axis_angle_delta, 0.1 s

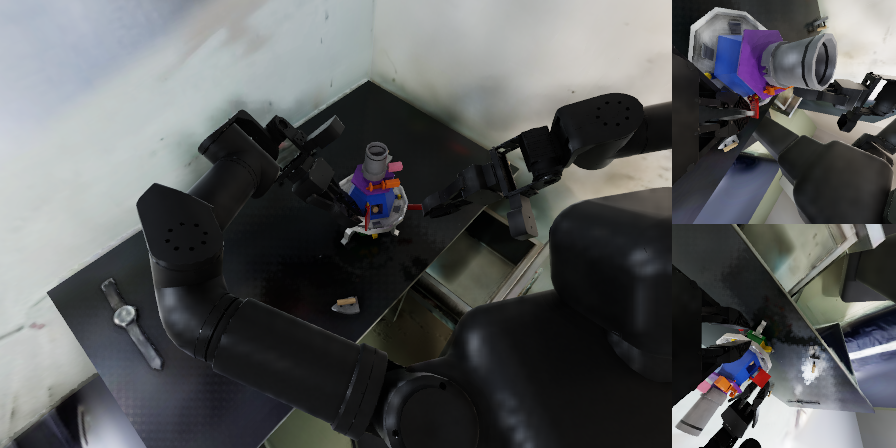R 379 24 129, 21 59 -78, -6 80 59, 20. L 387 190 135, -52 -61 -60, -85 46 27, 8. Camera -29 326 767, 54 -12 -83, -21 -98 1

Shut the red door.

right position: 0.0 -0.1 0.1; rotation: 0.56 -0.43 -0.71 0.2; gripper: 2.1
left position: -0.2 -0.1 0.1; rotation: 0.26 -0.05 0.96 3.7; gripper: 0.5
